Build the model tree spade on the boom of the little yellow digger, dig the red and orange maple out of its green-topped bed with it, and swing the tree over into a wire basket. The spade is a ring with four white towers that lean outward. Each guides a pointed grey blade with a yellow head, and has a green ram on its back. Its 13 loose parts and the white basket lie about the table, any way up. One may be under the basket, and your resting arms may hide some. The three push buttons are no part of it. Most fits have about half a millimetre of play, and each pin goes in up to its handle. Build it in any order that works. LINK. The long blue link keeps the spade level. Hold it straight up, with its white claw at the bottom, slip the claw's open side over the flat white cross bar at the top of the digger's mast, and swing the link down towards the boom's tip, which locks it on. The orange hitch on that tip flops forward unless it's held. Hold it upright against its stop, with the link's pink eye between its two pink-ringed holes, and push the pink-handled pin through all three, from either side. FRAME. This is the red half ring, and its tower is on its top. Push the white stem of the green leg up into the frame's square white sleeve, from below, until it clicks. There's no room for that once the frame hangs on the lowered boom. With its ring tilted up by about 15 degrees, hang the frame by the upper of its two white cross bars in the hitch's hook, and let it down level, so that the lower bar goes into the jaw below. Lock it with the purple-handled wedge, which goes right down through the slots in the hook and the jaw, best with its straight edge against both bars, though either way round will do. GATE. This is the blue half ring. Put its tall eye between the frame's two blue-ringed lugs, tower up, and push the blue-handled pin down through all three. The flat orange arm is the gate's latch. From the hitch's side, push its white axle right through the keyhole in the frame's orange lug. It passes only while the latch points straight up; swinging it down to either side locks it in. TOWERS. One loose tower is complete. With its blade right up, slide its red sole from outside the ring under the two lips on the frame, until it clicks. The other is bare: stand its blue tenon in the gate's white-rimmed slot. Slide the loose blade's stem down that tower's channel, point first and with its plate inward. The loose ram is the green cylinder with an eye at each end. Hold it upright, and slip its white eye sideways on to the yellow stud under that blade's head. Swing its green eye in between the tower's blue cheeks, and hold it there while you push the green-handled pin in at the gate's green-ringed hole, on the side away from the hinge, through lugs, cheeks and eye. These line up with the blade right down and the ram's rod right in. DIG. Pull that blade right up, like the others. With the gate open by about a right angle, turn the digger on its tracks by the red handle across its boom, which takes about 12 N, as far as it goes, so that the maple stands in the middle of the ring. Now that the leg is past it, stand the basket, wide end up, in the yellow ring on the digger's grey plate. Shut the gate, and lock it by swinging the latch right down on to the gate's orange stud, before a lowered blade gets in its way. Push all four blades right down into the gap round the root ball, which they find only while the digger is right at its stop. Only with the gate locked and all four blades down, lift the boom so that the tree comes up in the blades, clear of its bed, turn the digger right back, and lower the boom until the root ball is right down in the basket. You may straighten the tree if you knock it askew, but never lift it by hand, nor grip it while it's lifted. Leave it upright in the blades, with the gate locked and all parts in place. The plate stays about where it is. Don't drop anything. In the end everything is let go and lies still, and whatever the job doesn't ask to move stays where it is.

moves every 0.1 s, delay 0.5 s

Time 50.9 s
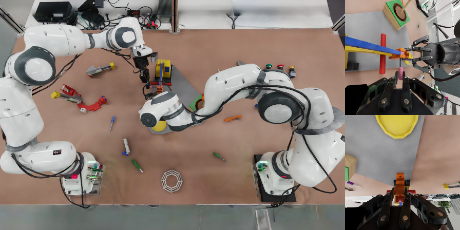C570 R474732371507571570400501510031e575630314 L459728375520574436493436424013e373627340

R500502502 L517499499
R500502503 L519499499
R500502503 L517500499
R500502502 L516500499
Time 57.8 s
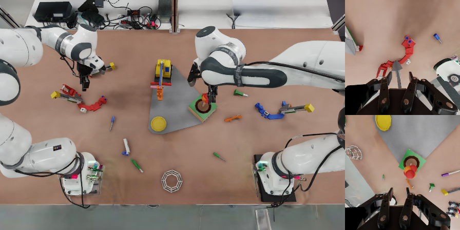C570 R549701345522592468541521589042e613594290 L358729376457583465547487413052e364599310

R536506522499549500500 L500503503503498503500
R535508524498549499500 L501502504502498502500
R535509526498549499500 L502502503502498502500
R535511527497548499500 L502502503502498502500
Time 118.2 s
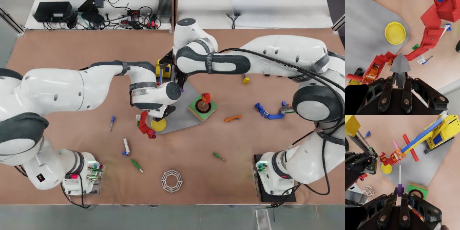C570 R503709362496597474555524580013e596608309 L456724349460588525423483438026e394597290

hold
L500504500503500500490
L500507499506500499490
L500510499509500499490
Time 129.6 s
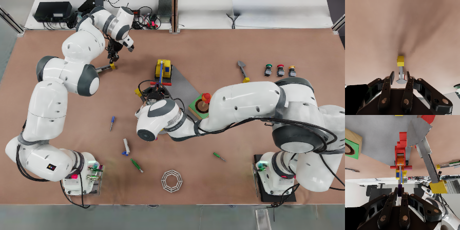C570 R474702366507550586400500509013e575615292 L391743435450584478539499408038e395644343

R499506500 L492512498
R499509500 L488519496501499500500
R499511500 L486523495
R499510500 L488518495
R499509500 L490516495
R498508500 L491513496
R498507500 L492511496
R498507500 L493510497
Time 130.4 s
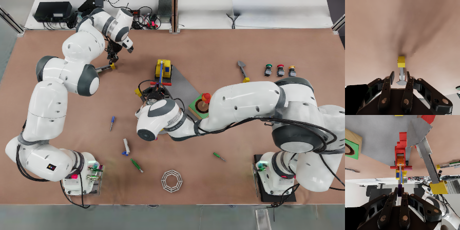C570 R474703366507550586400500509013e575615292 L388748435450584479539500408038e395644343

R498506501 L495507498
R499505501 L495506498
R499504501 L495506498
R499504501 L494507498
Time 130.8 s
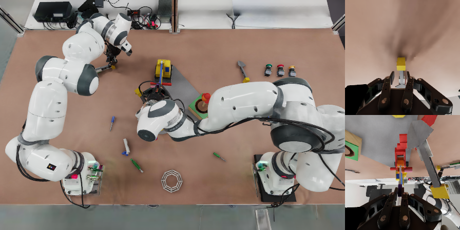C570 R474705366507551586400500509013e574615292 L385752434450584479539500408038e395644343

R499504501 L494507498
R499504501 L495505499
R499503501 L497503500
R499502500 L498501501
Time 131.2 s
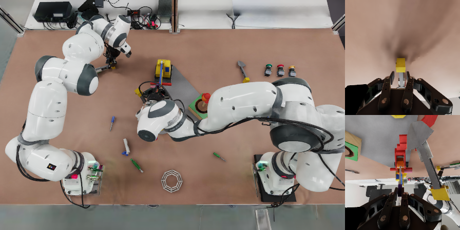C570 R474705366507551586400500509013e574616293 L384755433450584479540500408038e394644343

hold
hold
hold
hold
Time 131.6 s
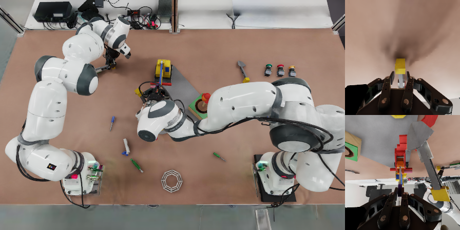C570 R474706366507550586400500509013e574616293 L383756432450584479540500408038e394644343

hold
hold
hold
hold
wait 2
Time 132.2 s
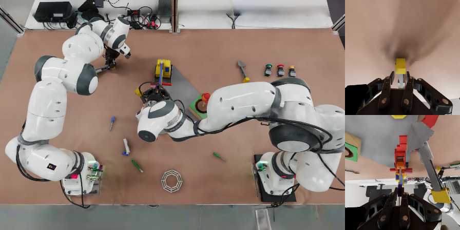C570 R474706366507550586400500509013e574616293 L383756432451584479540500408038e394644344

hold
hold
hold
R499505500
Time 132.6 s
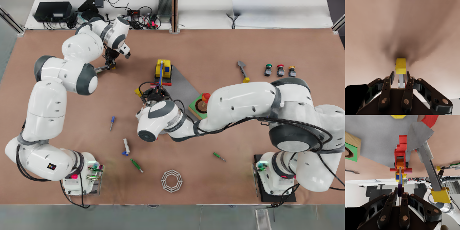C570 R474706366507550586400499509013e574616293 L383757432451584479540500408038e394644344

R499511500
R499516500
R500520500
R499521500
R499521499
R499520499
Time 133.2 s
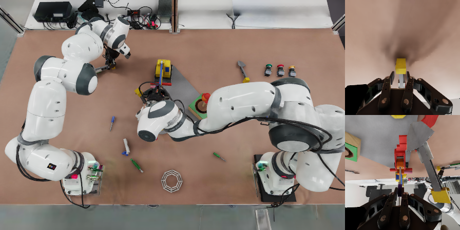C570 R474707367507551586400500509013e573617293 L383756432451584479540500408038e393644344

R499519499
R500513500
R500512500
R500510500
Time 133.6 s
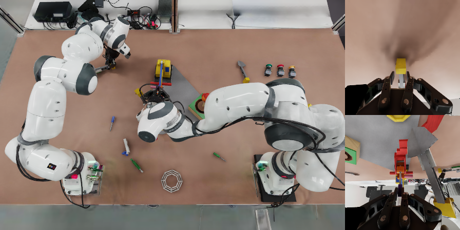C570 R474712367508551586400500509013e572619294 L383756432451584479540500408038e393644344

R500510500
R500509499
R500509499
R500510499
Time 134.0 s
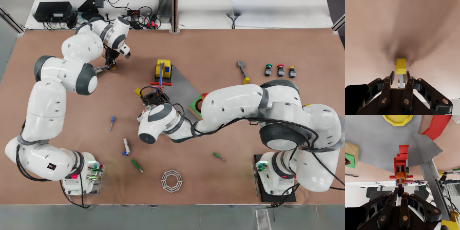C570 R474718366508551586400500509013e570621295 L383756432451584479540500408038e393644344

R500510500
R500509500
R500506500
R500503500
